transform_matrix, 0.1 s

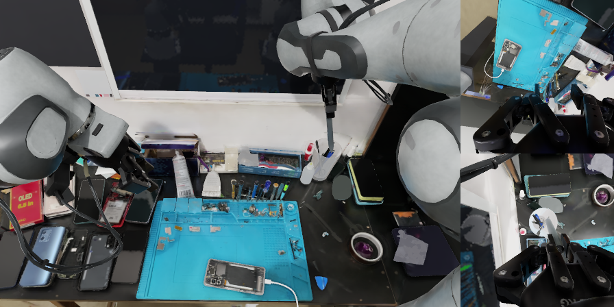R 579 -316 299, -3 -31 -95, -99 11 0, 16. L 339 127 305, 15 -41 -90, 94 33 0, 50. Camera -51 -39 827, 66 -1 -75, 1 -100 2
right matrix: -0.103 -0.994 -0.032 0.579 -0.945 0.108 -0.307 -0.316 0.309 -0.001 -0.951 0.299; gripper: 0.016
left matrix: -0.295 0.944 0.147 0.339 0.850 0.329 -0.410 0.127 -0.436 0.004 -0.900 0.305; gripper: 0.050

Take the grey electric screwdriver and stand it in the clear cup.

right matrix: -0.106 -0.994 -0.030 0.579 -0.945 0.110 -0.308 -0.316 0.309 -0.004 -0.951 0.245; gripper: 0.000
left matrix: -0.296 0.944 0.146 0.339 0.850 0.329 -0.410 0.127 -0.435 0.003 -0.900 0.305
